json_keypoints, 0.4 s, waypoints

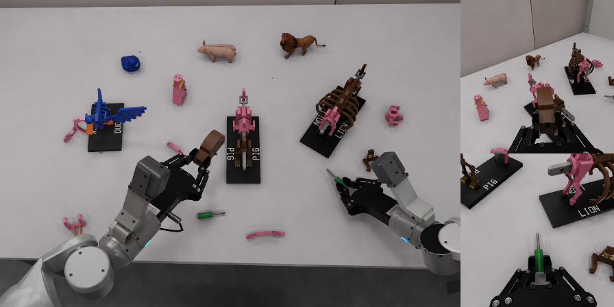R 444 -242 28, 66 50 -56, 60 -80 0, 12. L 449 47 173, 78 -58 -23, -59 -81 0, 21. Camera 156 -5 848, 41 0 -91, -3 -100 -1
{"right": {"points": [364.9, -301.6, 95.4, 434.8, -229.4, 27.8, 453.8, -254.8, 27.9]}, "left": {"points": [354.8, 116.4, 201.3, 436.9, 31.0, 173.3, 461.0, 63.9, 173.4]}}

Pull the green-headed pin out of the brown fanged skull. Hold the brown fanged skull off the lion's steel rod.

{"right": {"points": [365.1, -300.6, 81.9, 438.3, -232.9, 14.4, 450.3, -248.8, 14.3]}, "left": {"points": [348.4, 184.7, 193.3, 435.4, 107.4, 162.3, 447.3, 123.4, 162.3]}}
